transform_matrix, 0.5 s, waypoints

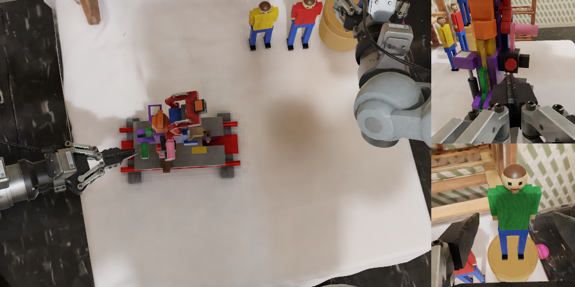R 573 -358 262, 81 -28 -51, -33 -94 0, 75. L 413 104 171, 7 -96 -26, -100 -7 0, 0. Camera 107 33 1359, 23 -6 -97, -25 -97 0
right matrix: 0.479 -0.328 0.814 0.573 -0.169 -0.945 -0.281 -0.358 0.861 -0.003 -0.508 0.262; gripper: 0.075
left matrix: 0.014 -0.998 0.067 0.413 -0.258 -0.068 -0.964 0.104 0.966 -0.004 -0.258 0.171; gripper: 0.000

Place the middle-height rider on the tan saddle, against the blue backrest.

right matrix: 0.480 -0.329 0.813 0.597 -0.165 -0.944 -0.285 -0.366 0.862 0.003 -0.507 0.248; gripper: 0.034
left matrix: 0.013 -0.998 0.068 0.413 -0.257 -0.069 -0.964 0.104 0.966 -0.005 -0.258 0.171
